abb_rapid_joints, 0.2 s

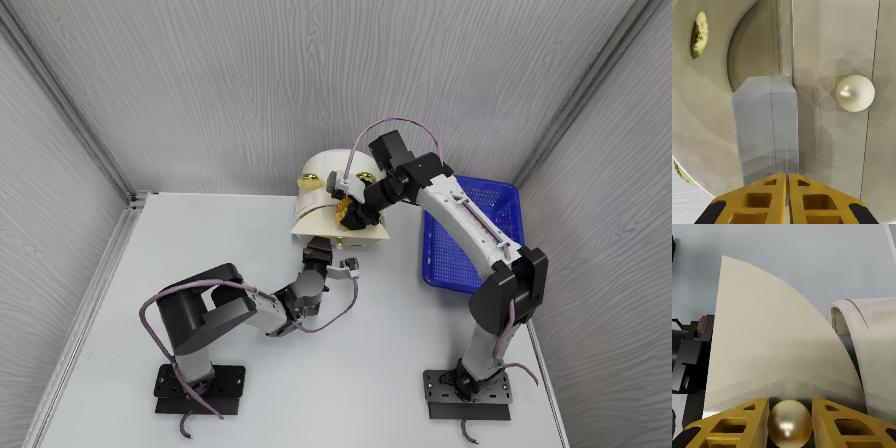R joints 30 107 104 -62 -39 -46, 321 -3 249, -3 71 -71, 100 -4 -8, 21. L joints -59 106 31 69 -48 88, 316 36 156, 98 -18 -5, -4 4 -100, 0. Camera -103 18 930, 51 -1 -86, 2 -100 3
T_ROB_R: MoveAbsJ [30.1,106.9,104.1,-62.2,-38.5,-46.3], vmax, fine, tool0;
T_ROB_R: g_MoveTo 21.0;
T_ROB_L: MoveAbsJ [-58.6,105.7,31.4,69.2,-48.1,87.9], vmax, fine, tool0;
T_ROB_L: g_MoveTo 0.0;

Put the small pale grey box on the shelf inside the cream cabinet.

T_ROB_R: g_MoveTo 14.8;
T_ROB_L: MoveAbsJ [-58.8,103.7,31.2,69.2,-48.3,87.8], vmax, fine, tool0;
